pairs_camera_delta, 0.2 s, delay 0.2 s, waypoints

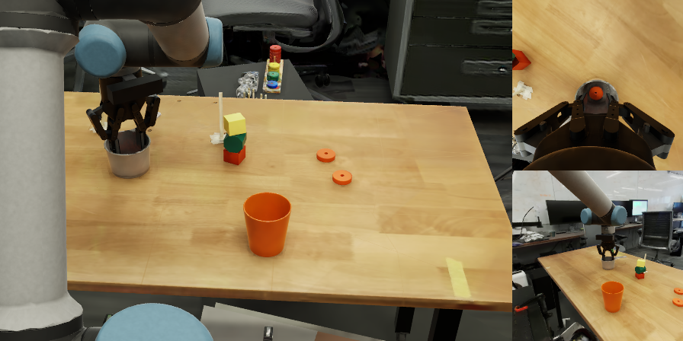R -239 -52 1285, -1 82 57, -85 29 -44, 40. Camera 757, 0 -82 -58

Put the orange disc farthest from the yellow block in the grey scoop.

position x=+35 y=-48 z=-28 rotation rx=+0.4 ry=-0.4 rz=-0.2 grip=+15
